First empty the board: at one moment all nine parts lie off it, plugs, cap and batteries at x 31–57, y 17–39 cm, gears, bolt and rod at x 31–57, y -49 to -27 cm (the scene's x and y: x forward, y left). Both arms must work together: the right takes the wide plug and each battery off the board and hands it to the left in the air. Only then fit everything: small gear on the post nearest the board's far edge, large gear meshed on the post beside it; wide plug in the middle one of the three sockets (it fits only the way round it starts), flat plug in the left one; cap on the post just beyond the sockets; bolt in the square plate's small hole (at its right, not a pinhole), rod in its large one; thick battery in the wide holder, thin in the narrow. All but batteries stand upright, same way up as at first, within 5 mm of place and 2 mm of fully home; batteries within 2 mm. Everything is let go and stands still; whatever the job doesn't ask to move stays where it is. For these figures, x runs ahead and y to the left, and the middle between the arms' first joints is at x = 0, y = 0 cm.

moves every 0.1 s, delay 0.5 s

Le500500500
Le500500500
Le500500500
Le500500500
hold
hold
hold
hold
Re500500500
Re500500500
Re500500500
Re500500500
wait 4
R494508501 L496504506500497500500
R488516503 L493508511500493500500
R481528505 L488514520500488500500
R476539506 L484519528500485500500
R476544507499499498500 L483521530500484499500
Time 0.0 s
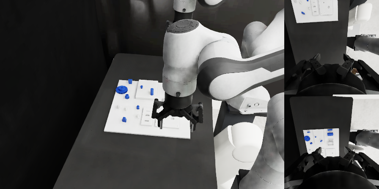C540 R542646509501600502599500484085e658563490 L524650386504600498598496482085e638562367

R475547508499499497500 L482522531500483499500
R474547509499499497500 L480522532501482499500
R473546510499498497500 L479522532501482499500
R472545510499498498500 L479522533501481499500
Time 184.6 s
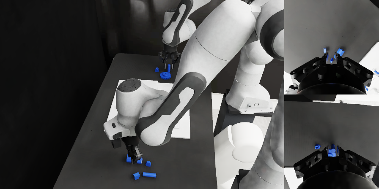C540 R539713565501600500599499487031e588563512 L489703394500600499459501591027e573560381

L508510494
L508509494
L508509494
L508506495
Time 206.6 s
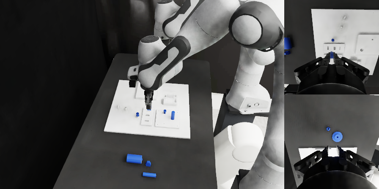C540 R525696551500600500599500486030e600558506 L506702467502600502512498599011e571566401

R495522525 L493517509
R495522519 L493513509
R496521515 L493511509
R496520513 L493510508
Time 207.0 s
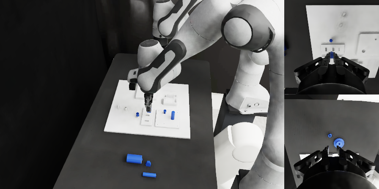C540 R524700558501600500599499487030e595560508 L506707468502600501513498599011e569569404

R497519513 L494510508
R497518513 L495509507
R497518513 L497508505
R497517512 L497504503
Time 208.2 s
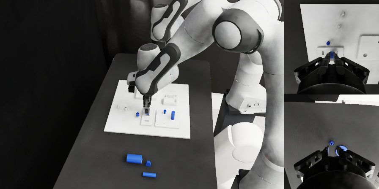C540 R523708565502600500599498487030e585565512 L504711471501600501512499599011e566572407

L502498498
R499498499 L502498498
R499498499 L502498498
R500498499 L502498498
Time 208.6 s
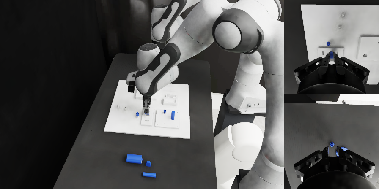C540 R523710566501600500599499487030e584565512 L503711470500600501512499599011e566572407

R501498499 L502498498
R501498499 L502499498
R501498499 L502499498
R501498499 L502500498
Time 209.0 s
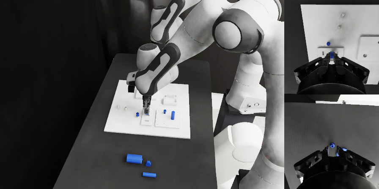C540 R523710567501600500599499487030e583566513 L503711471500600501512499599011e566572407

R501498499
R501498499
R501498499
R501498499
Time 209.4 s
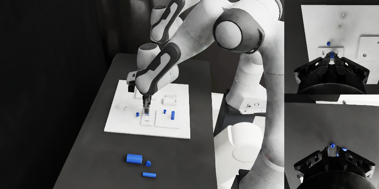C540 R522710567501600500599499487030e583566513 L504711470500600501512499599011e566572407

R502499499
R502499499
R502500499
R502500499
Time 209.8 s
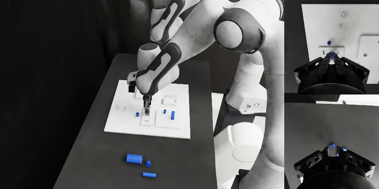C540 R522710567501600500599499487030e583566513 L504711470500600501512499599011e566572407

R503500499
R503500499 L500502501
R502500499 L500503500
R502500499 L500505500
L500506500
L499507500
L499508501
L498508501
L498509502
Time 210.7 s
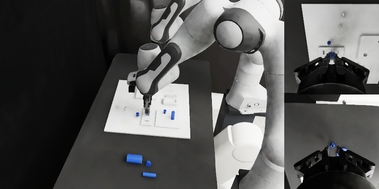C540 R523710567501600500599499487030e583566513 L504711470501600501512499599011e566572407

L498509502
L498510503
L497510503
L497509503
L497509503
L497508504
L497508504
L497508503
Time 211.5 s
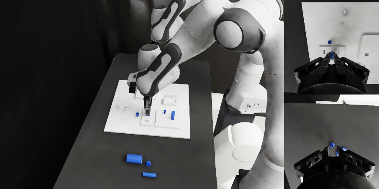C540 R523710566501600500599499487030e583566513 L505712469501600500512500599011e566572407

L497506503
L497503502
L497503502
L498503502
L498503502
L498503501
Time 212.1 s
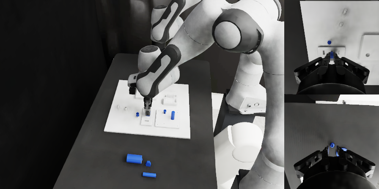C540 R523710566501600500599499487030e583566513 L505713469501600501512499599011e565572408

L499503501
hold
L500498500
L500494500
L500494500
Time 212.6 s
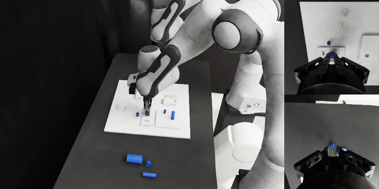C540 R523710566501600500599499487030e583566513 L504713470500600501512499599011e565573408

L500494500
R499507500 L500492500
R499514500 L500490499
R498521500 L500490499500500500515
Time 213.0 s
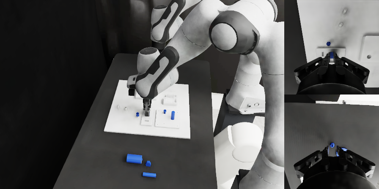C540 R523710566501600500599499487030e583566513 L504715470501600501512499599011e564574409

R497527501 L500490499500500500515
R496524502 L500481499500500500515
R495518504 L502472498499500500507
R494512505 L504461496
R493508506 L506452495
R493507506 L507451483
R493507506 L508453472
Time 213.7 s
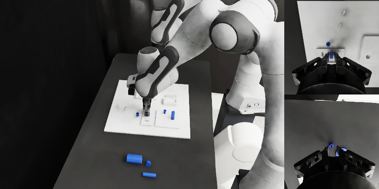C540 R524714565502600499599498487030e581567513 L503713471500600502512498599026e565573408

R494507506 L509462465
R496506504 L511478454
R498504503 L513491447
R499501501 L514500441
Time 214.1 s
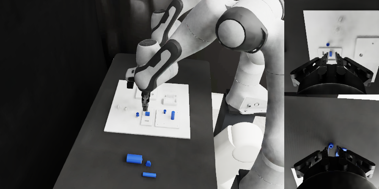C540 R524715565502600500599498487030e580568513 L502703472499600502513499599026e569569405

L514503453
R500498499 L513503455
R500498499 L512502456
R501498499 L512502452
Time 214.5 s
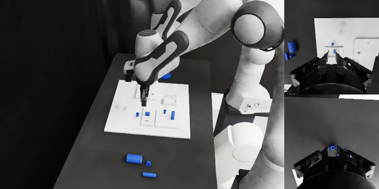C540 R523717567501600500599499487030e578569514 L500694461499600500513500599026e574564398

R501498499 L512500460
R501498499 L512500458
R501498499 L512500457
R501498499 L511501452503499499500
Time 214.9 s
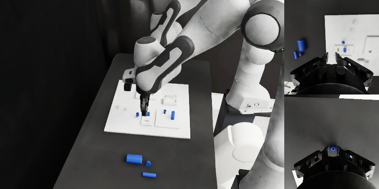C540 R522717567501600500599499487030e578570515 L501696449500600498513502599026e576562393

R501498499 L511501461503499499500
R501498499 L511501460
R501498499 L511502459
R501499499 L512503455
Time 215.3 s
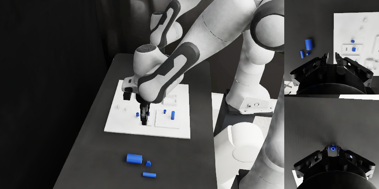C540 R522717567501600500599499487030e578570515 L501697437500600498513502599026e578560389

R501499499 L511502463
R502500499 L511506463
R502500499 L511509467
R502500498 L511511469
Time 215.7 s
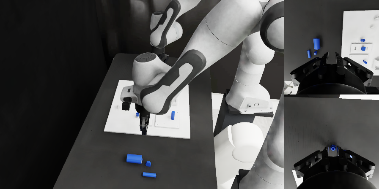C540 R522717567501600500599499487030e578570515 L500698425501600498513501599026e579559385

R502500498 L511511471
R502500499 L510509477
L509510483
L508511489
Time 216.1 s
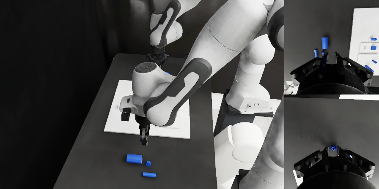C540 R522717567501600500599499487030e578570515 L500700414501600499513501599026e580558383

L508512492
L507513493
L506514493
L506514492
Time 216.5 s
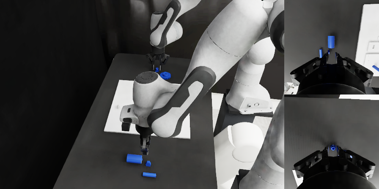C540 R522717567501600500599499487030e578569515 L501703406501600499513501599026e579558381

L506514492
L506512493
L506509495
L505506496
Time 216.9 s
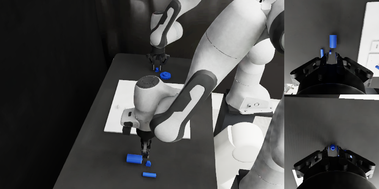C540 R522717567501600500599499487030e578569515 L502705404500600500514500599026e578558381

L505505497
L505504497
L505504497
L504503499
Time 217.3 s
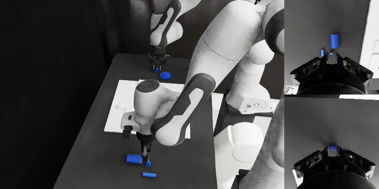C540 R522717567501600500599499487030e578569515 L502707403500600499514500599026e576559382

L503502501
L501500502
L500500502
hold
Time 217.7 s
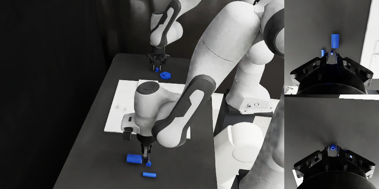C540 R522717567501600500599499487030e578569515 L502708402501600500513500599026e576559382

hold
hold
hold
R500500500500500500470
